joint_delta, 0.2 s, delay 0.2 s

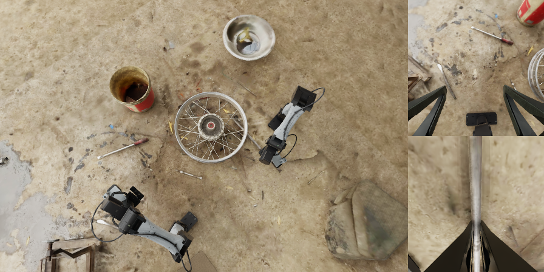R joints 104 91 48 -43 -6 -68, -79 -192 17, -11 3 -99, 14 99 2, 14. L joints 12 77 101 -85 7 11, 274 478 311, 49 -2 -87, -1 -100 2, 98. Camera 9 249 1465, 17 -18 -97, -73 -68 0

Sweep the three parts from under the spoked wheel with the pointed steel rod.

R533405424477536558494
